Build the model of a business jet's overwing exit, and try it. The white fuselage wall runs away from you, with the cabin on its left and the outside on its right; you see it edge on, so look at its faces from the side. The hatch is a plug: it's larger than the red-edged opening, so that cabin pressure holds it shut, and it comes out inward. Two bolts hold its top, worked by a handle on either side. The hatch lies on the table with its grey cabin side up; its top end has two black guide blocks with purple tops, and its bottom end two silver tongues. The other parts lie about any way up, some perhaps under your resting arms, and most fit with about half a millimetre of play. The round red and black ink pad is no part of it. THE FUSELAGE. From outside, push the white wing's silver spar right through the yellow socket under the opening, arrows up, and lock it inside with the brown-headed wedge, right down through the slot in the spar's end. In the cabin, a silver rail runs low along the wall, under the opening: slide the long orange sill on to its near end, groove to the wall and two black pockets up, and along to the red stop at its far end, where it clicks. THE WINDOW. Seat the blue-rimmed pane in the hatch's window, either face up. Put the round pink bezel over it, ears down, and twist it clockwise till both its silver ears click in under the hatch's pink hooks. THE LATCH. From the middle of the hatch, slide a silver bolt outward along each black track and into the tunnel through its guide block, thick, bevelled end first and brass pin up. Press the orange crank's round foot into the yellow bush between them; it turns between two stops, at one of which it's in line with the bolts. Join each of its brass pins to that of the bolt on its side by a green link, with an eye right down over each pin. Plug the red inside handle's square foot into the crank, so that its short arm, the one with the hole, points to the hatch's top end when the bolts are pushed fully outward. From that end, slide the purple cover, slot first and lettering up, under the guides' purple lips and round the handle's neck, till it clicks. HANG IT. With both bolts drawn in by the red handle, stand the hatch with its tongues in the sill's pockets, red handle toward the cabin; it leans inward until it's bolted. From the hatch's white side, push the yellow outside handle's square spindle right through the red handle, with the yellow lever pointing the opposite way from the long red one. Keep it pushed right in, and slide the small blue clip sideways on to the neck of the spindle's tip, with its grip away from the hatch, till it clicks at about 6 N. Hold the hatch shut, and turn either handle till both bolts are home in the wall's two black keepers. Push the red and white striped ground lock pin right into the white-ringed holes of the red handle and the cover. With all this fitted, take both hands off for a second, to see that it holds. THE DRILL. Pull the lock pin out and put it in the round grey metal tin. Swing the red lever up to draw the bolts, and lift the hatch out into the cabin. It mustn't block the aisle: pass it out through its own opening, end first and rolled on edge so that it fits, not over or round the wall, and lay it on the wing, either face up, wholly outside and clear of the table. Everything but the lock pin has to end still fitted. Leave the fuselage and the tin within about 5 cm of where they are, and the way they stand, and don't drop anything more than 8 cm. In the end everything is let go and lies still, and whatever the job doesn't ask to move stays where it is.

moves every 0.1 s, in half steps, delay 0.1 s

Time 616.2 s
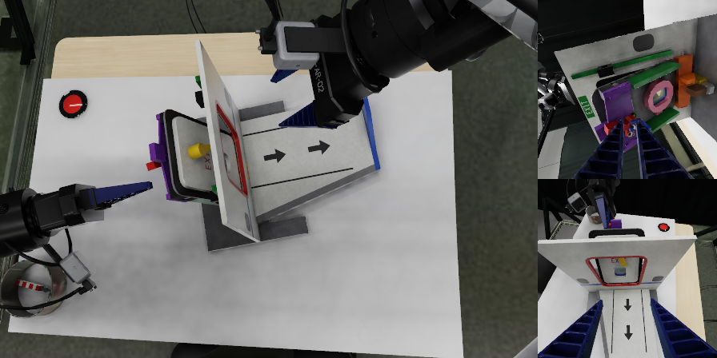C577 R480646306425565487484501599061e549563260 L434666285596517523479596518017e350621212

L506504494531512514500
L508502496533512512500
L508502496533514512504
L508504498533514514500
L508504498533514514500
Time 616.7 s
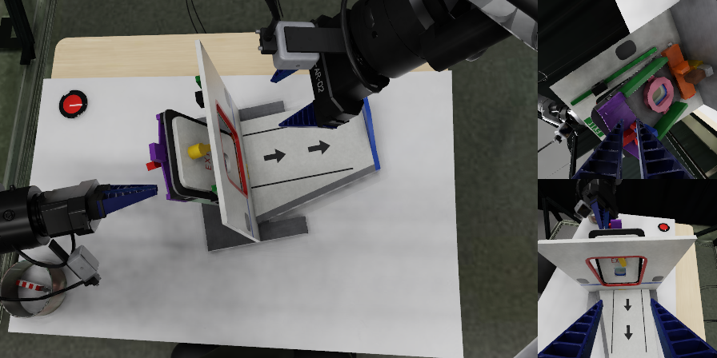C577 R480646306425565487484501599061e549563260 L435667284596522518472585545018e351621213

L506502496533514514500
L508502496533514514500
L508504496533514514500e504504500
L508504496533514514500
L508502498533512512500
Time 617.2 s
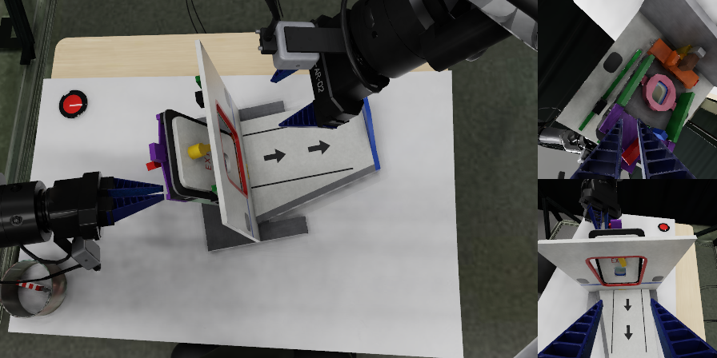C577 R480646306425565487484501599061e549563260 L437669283594531514469562572020e351621215

L508504498533512514500
L508504496531514514500
L508504494531514514500
L508504496533514514500
L510504494533514514500
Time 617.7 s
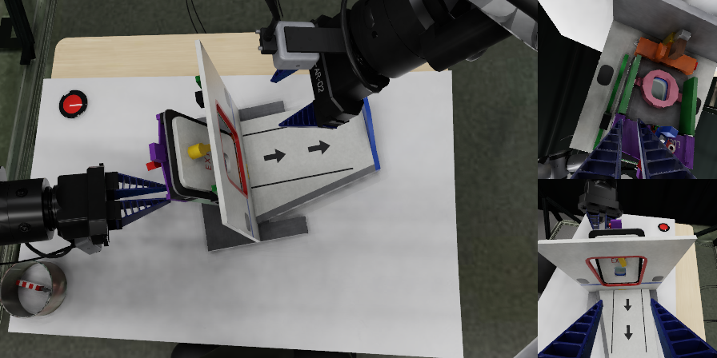C577 R480646306425565487484501599061e549563260 L439670282591538514472534590020e351621215

L508504492533514514500
L508504492533514514500
L508506492531514514500
L504504494516508507500
L500502496
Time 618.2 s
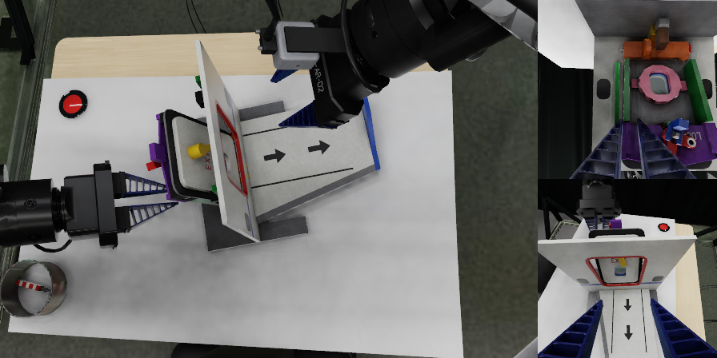C577 R480646306425565487484501599061e549563260 L442671281588546516482501598020e350621215

L498502496
L500502496
L500502496
L500502496
L500500496
L500500496
L500502496
L498502496
L498502496
L498502496
L498502496
L498502496
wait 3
L514506501
L526512503502502500500
L524510505
